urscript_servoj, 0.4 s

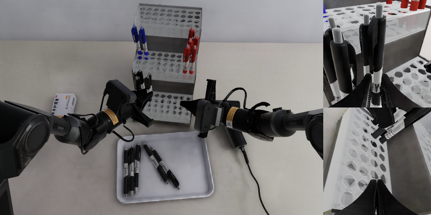R joints 14 127 -56 -57 -49 -24, 423 -36 75, 45 80 -38, 74 -11 66, 0. L joints -19 124 -47 25 -58 -9, 436 77 100, 74 -62 -25, -65 -76 -2, 10. Camera 12 5 718, 52 4 -85, 4 -100 -2
servoj([0.2446, 2.2188, -0.9844, -0.9944, -0.8609, -0.4170]) # right
rq_move(255) # right
servoj([-0.3247, 2.1635, -0.8160, 0.4391, -1.0131, -0.1535]) # left
rq_move(230) # left

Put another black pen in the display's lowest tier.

servoj([0.2443, 2.2277, -0.9772, -1.0037, -0.8456, -0.4081]) # right
servoj([-0.3272, 2.1980, -0.8140, 0.4255, -1.0391, -0.1370]) # left
rq_move(255) # left
